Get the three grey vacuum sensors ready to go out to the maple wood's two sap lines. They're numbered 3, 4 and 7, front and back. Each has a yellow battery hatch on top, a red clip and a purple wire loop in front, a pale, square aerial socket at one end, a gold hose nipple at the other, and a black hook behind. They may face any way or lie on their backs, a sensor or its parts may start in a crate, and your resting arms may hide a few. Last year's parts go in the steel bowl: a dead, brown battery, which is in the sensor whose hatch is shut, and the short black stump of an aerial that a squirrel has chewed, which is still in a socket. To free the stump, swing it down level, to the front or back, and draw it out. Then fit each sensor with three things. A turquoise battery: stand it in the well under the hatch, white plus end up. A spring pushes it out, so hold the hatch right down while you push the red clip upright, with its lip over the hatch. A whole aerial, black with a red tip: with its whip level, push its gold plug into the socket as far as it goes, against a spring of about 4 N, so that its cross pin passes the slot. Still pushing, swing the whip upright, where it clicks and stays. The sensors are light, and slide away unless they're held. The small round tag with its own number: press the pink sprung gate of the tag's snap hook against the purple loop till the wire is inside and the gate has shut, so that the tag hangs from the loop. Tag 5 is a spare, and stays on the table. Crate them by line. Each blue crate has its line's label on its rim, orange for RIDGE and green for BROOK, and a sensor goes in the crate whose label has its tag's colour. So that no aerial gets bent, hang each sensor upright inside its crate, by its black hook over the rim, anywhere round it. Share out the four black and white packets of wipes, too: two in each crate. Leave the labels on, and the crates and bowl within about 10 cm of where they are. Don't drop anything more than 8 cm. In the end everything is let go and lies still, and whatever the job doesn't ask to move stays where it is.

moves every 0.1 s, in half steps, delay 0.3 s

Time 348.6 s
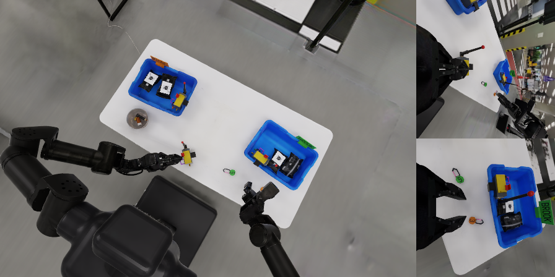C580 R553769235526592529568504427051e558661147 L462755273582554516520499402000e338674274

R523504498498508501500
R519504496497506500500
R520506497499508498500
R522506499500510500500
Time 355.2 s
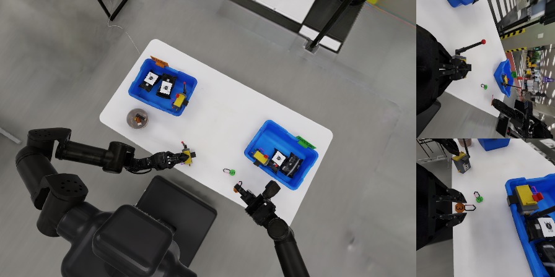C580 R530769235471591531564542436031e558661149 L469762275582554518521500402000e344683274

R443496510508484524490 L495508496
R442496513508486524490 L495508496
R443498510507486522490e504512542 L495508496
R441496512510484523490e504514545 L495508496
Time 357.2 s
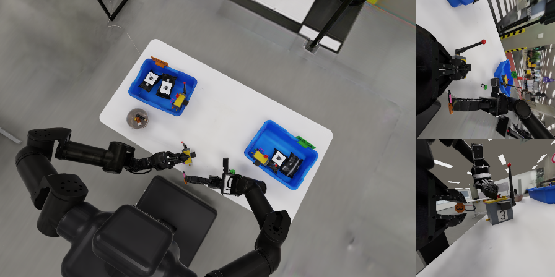C580 R465768248403523511521596480031e545689195 L469762275582554518521500402000e344683274

R504510522 L495508496
R503508520 L495508496
R502508519 L495508496
R503506518 L495508496
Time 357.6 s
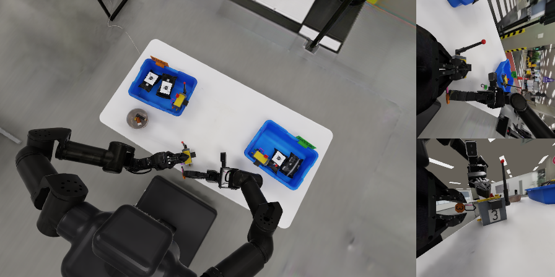C580 R463770253403522510520596482031e540691202 L469762275582554518521500402000e344683274

R503506518 L495508496
R503506518 L495508496
R504504512 L495508496
R505502506 L495508496
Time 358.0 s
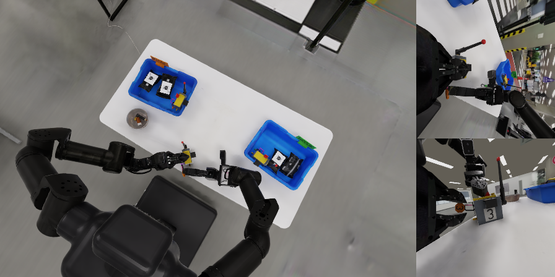C580 R463772256403522510520596482031e537692205 L469762275582554518521500402000e344683274

R505500504 L495508496
R504498505 L495508496
R504498505 L495508496
R505500504 L495508496
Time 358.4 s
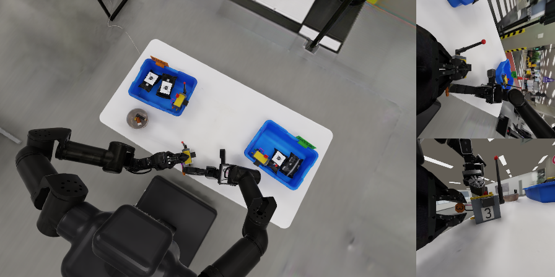C580 R463772257403522510520596482031e535693206 L469762275582554518521500402000e344683274

R505500504 L495508496
R504498505 L495508496
R501498504 L495508496
L495508496
L495508496
L495508496
L495508496
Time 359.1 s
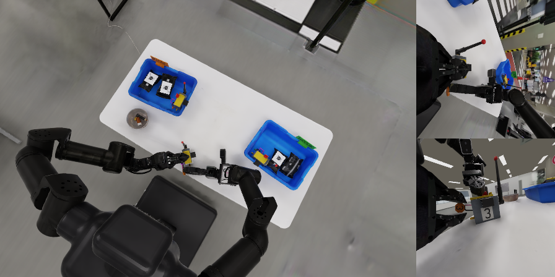C580 R463772258403522511520596482031e536693206 L469762275582554518521500402000e344683274

R503494508 L495508496
R506488511500498497490 L495508496
R503486510 L495508496
R499484506 L495508496
R498488501 L495508496
R500486503 L495508496
R498484501 L495508496
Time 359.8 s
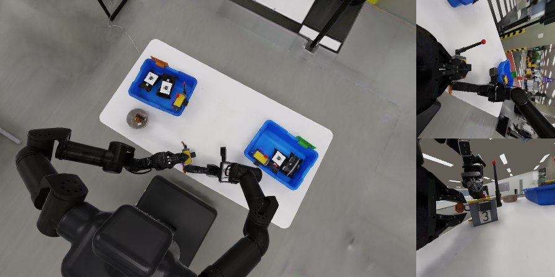C580 R464770260403524510522596483031e536691207 L469762275582554518521500402000e344683274

R500484500 L495508496
R499488496502500503490 L495508496
R499490496506500505490 L495508496
R498496494518500507490 L495508496
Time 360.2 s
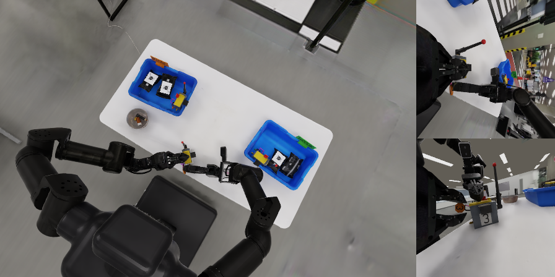C580 R464768259403524510522596482031e538690206 L469762275582554518521500402000e344683274

R498504494528500507490 L495508496
R497508492533500508490 L495508496
R496510491533500508490 L495508496
R497512492532500509490 L495508496
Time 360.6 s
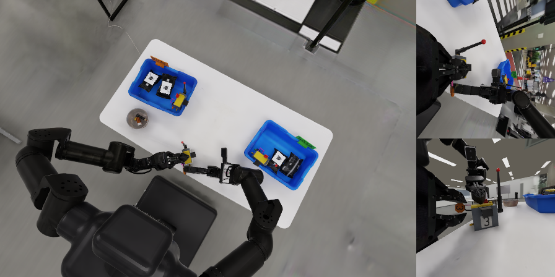C580 R465767259403520512520598492031e539691204 L469762275582554518521500402000e344683274

R496512495534500509490 L495508496
R498510497519500506514 L495508496
R496506495502500503512 L495508496
R497502500500500500509 L495508496
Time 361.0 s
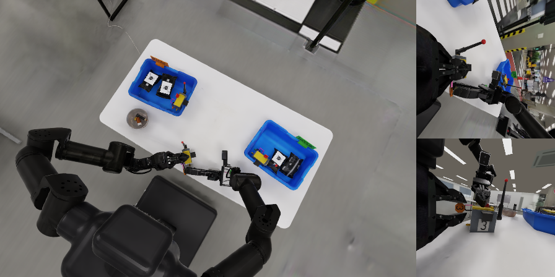C580 R465769258402512516514597518031e539694199 L469762275582554518521500402000e344683274

L495508496
L495508496
L495508496
L495508496
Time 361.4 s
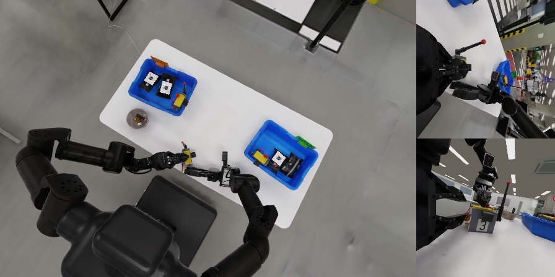C580 R464770258402509516513596523041e537696199 L469762275582554518521500402000e344683274

L495508496
L495508496
L495508496
L495508496
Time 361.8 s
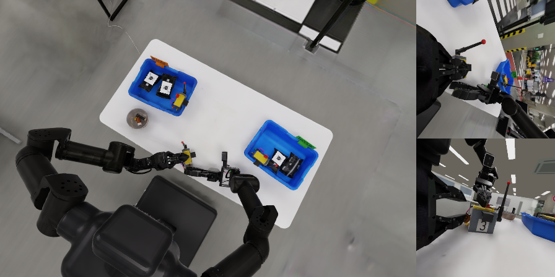C580 R464770258402509516513596523041e537696199 L469762275582554518521500402000e344683274

L495508496
L495508496
L495508496
L495508496
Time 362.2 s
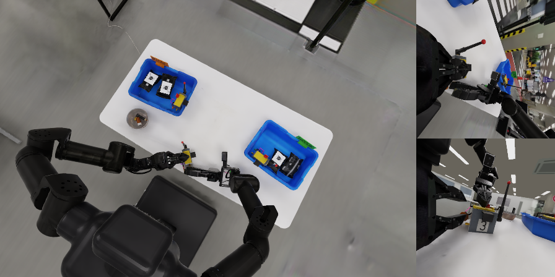C580 R464770258402509516513596523041e537696199 L469762275582554518521500402000e344683274

L495508496
L495508496
L495508496
L495508496
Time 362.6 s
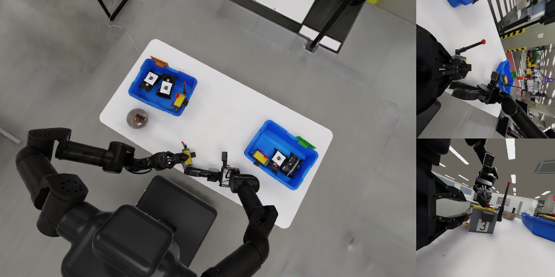C580 R464770258402509516513596523041e537696199 L469762275582554518521500402000e344683274

L495508496
L495508496
L495508496
L495508496
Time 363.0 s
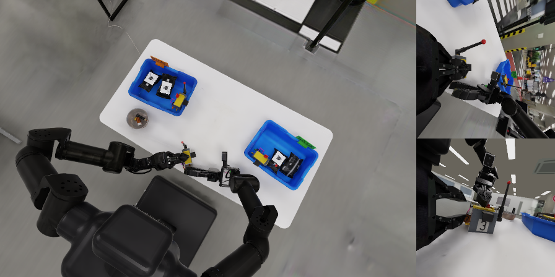C580 R464770258402509516513596523041e537696199 L469762275582554518521500402000e344683274

L495508496
L495508496
L495508496
L495508496
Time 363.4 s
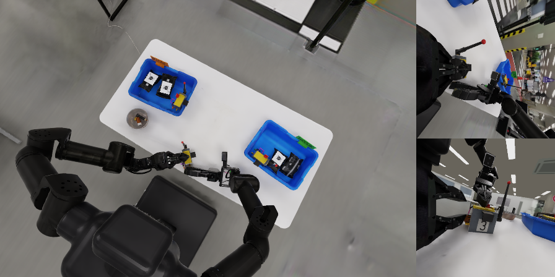C580 R464770258402509516513596523041e537696199 L469762275582554518521500402000e344683274

L495508496
L495508496
L495508496
L495508496
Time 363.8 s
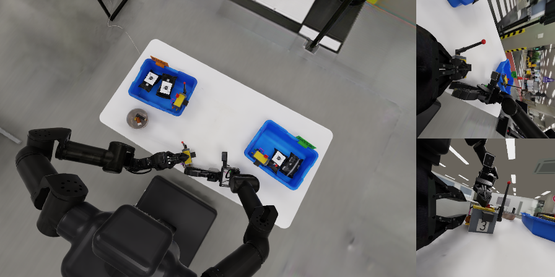C580 R464770258402509516513596523041e537696199 L469762275582554518521500402000e344683274

L495508496
L495508496
L495508496
L495508496
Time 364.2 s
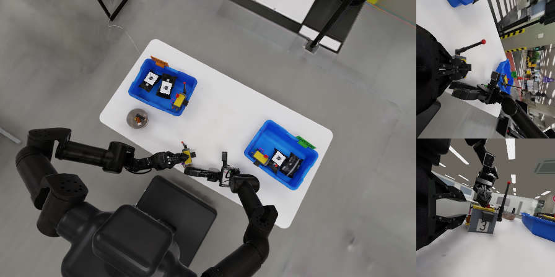C580 R464770258402509516513596523041e537696198 L469762275582554518521500402000e344683274

L495508496
L495508496
L495508496
L495508496
L495508496
R500472500 L490484497
R500446500 L486460498500500500500
R502426503 L480448507500496500500
R500422503 L476450515498494501500
R500426503 L475456516498494501500
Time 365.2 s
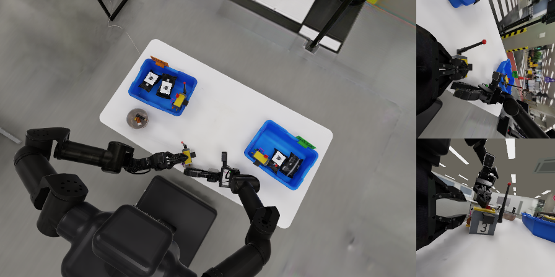C580 R464767257402510516513597522041e540694197 L467761274582555517521500402000e343681275

R498456501 L466468531495490504500
R498484501 L460476543492488506500
L461480554493486508540
L466482558493486508540
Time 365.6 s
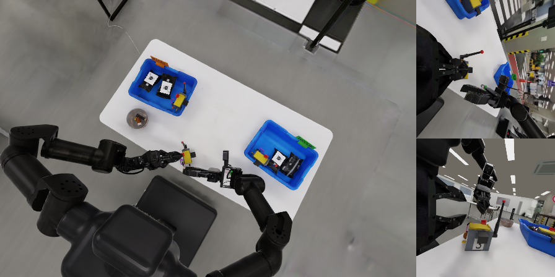C580 R464754258402510517513596523041e547687193 L461754277579558520526498403000e338672275

L468486561493486508540
L471486564495486506540
L472490569496484508540
L473492570494484509540
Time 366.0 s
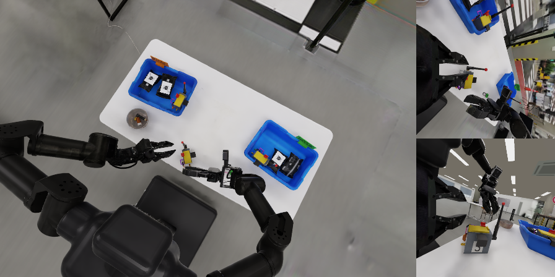C580 R464753258402509516513596523041e547687193 L452752287573565523536493407032e335663274

L477490572495484506535
L480490573496484505522
L480492570496484508511
L483492573496484508500
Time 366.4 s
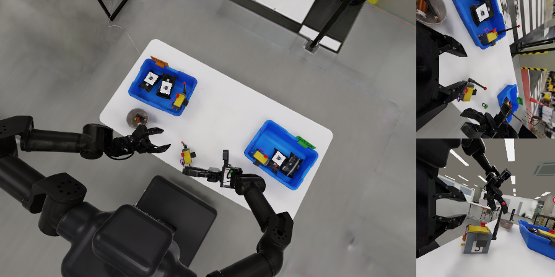C580 R464752258402509516513596523041e547687193 L445752299565571527547490412082e334658275

L487492575496484505500
L487494575496482505500
L487494575498482507500
L489494576498484507500
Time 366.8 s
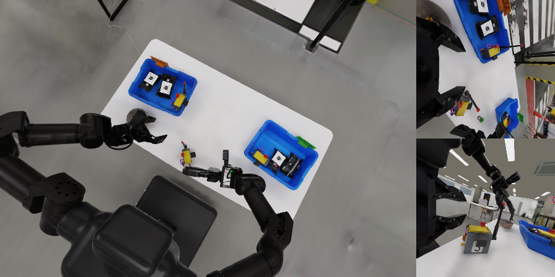C580 R464753258402509516513596523041e547687193 L440753313557576530558489419099e335657276

L492494576498484507500
L493494578498482507500
L495494576498482504500
L495496576499482506500e526538515
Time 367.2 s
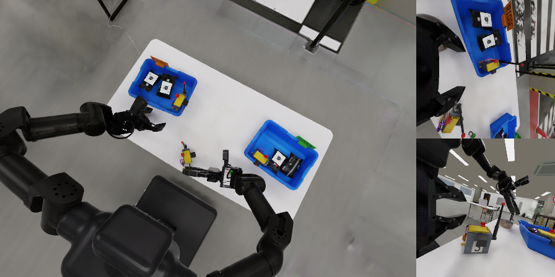C580 R464753258402509516513596523041e547687193 L435754329546582534570490429099e338661279

L497498575499482506500e532544516
L500500573498480504500
L498504574498480507500
L505500576499482506500
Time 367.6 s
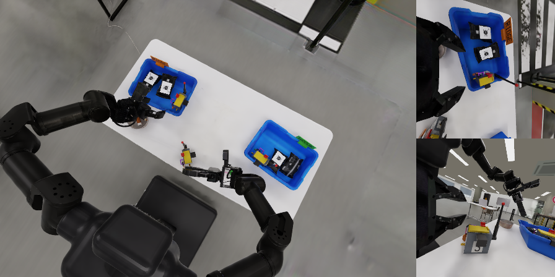C580 R464753258402509516513596523041e547687193 L433755342538585537578492438099e343666282

L508498577501482504500
L508500577501480504500
L508498547500488503500
L510500537500490503500
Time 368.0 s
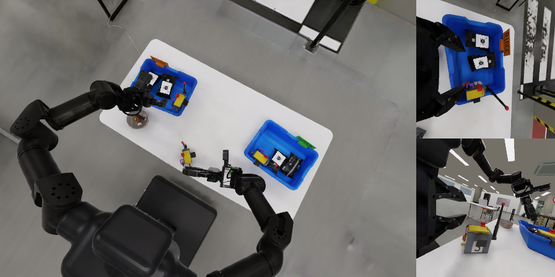C580 R464753258402509516513596523041e547687193 L432758356528587540586495449099e352673287

L510502543500488503500
L512502543501490502500
L504498529501494502500
L508498521501494502500
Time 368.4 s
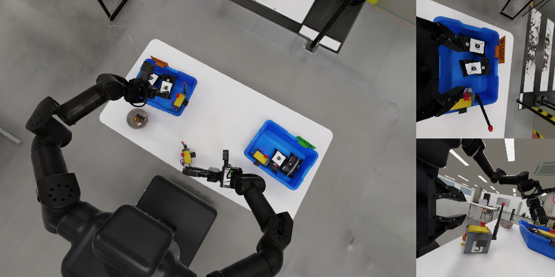C580 R464753258402509516513596523041e547687193 L433759365521589541591497458099e360677290

L510500523501494502500
L512500523501494502500
L508498521
L510496517501496502500
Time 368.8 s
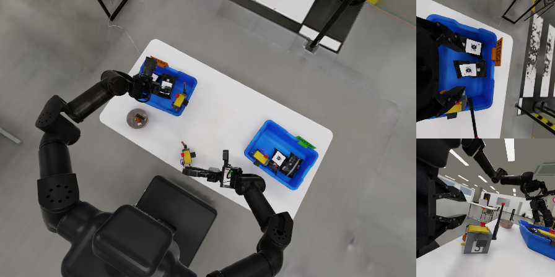C580 R464753258402509516513596523041e547687193 L434761371518589542593499463099e367678293

L508496517
L509498516502496499500
L508498517
L506496511
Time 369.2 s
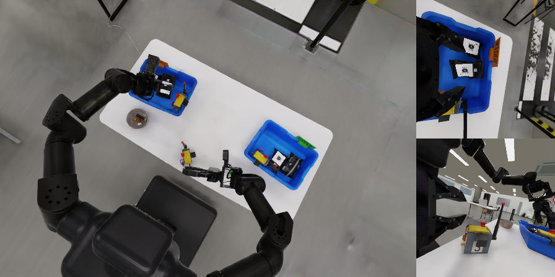C580 R464753258402509516513596523041e547687193 L436762374515589542594500466099e371679294

L505492506
L504492505
L504492505
L504492505
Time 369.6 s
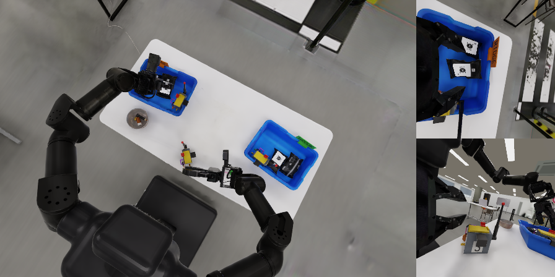C580 R464753258402509516513596523041e547687193 L436762376514589543595500468099e374679295

L502494503
L502496503
L502496503
L501496502
hold
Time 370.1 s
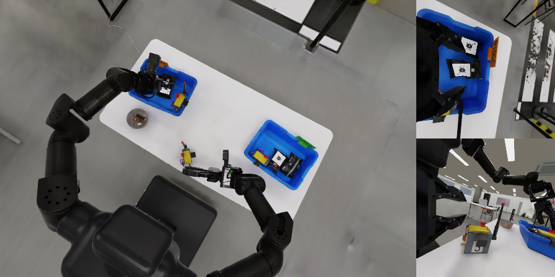C580 R464753258402509516513596523041e547687193 L436762376514589543595500468099e374679295

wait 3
L505508504498512501500
L508518507500526503500
L503528508500522503500
L501538504500516503500
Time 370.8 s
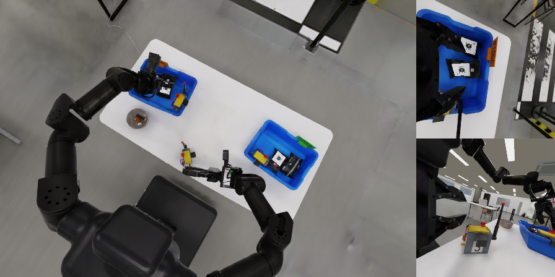C580 R464753258402509516513596523041e547687193 L437762376516589543594500466099e374679295

L500548500500508503500
L498548501
L498538497
L496532495
